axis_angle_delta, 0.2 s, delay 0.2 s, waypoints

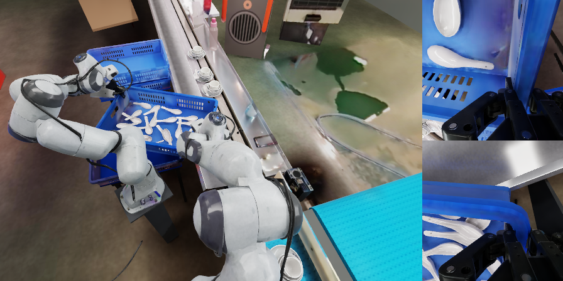R 278 259 145, -9 30 -95, -72 -68 -15, 16. L 131 869 150, 32 11 -94, -69 71 -15, 16. Camera -19 -244 1051, 35 47 -81, 80 -59 0

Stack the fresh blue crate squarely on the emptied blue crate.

right position: 2.2 2.6 1.6; rotation: 0.10 -0.14 0.99 7.5; gripper: 0.0
left position: -5.4 0.3 1.6; rotation: 0.19 0.02 0.98 8.2; gripper: 0.0
